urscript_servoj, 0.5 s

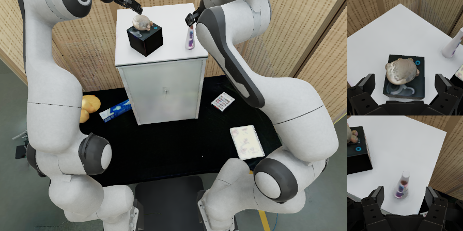R joints 52 -29 -29 -93 -17 108 -52, 509 -188 743, 62 19 -76, 40 -91 11, 60. L joints 4 0 -16 -61 -19 96 -17, 555 45 782, 47 -44 -77, -69 -72 -2, 84. Camera -158 -39 1191, 52 -4 -85, -11 -99 -2
servoj([0.9039, -0.5116, -0.5108, -1.6184, -0.2977, 1.8858, -0.9019]) # right
rq_move(75) # right
servoj([0.0641, -0.0068, -0.2754, -1.0563, -0.3364, 1.6743, -0.3008]) # left
rq_move(2) # left

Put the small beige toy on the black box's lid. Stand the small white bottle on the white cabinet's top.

servoj([0.9041, -0.4988, -0.5135, -1.6033, -0.2934, 1.8795, -0.9021]) # right
rq_move(74) # right
servoj([0.0592, 0.0461, -0.2805, -0.9803, -0.3209, 1.6381, -0.3287]) # left
rq_move(1) # left
